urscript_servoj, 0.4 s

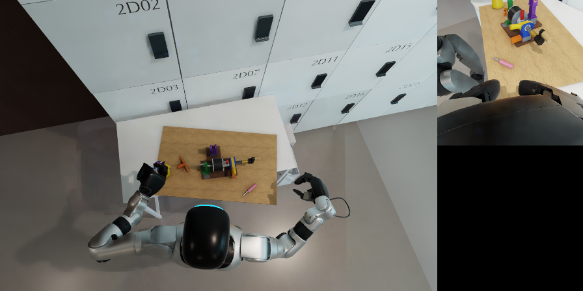R joints -3 -38 -44 0 -24 14 66, 237 -316 157, 15 80 -58, 97 -22 -7, 21, tips -26 71 135, -26 98 126, -55 42 57. L joints 34 84 -11 -33 85 37 20, 258 252 180, 69 36 -64, 56 -82 14, 29, tips 27 63 128, 32 101 127, 56 43 50. Camera -14 -21 1181, 36 2 -93, 8 -100 1
servoj([-0.0493, -0.6671, -0.7760, -0.0026, -0.4266, 0.2430, 1.1546]) # right
rq_move(197) # right
set_thumb([-0.026, 0.071, 0.135]) # right
set_index([-0.026, 0.098, 0.126]) # right
set_middle([-0.055, 0.042, 0.057]) # right
servoj([0.5849, 1.4578, -0.1889, -0.5738, 1.4755, 0.6463, 0.3477]) # left
rq_move(177) # left
set_thumb([0.027, 0.063, 0.128]) # left
set_index([0.032, 0.101, 0.127]) # left
set_middle([0.056, 0.043, 0.050]) # left

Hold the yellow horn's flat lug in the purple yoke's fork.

rq_move(181) # right
set_thumb([-0.026, 0.072, 0.134]) # right
servoj([0.5047, 1.3414, -0.3688, -0.3960, 1.6988, 0.5728, 0.5776]) # left
rq_move(184) # left
set_index([0.031, 0.101, 0.127]) # left
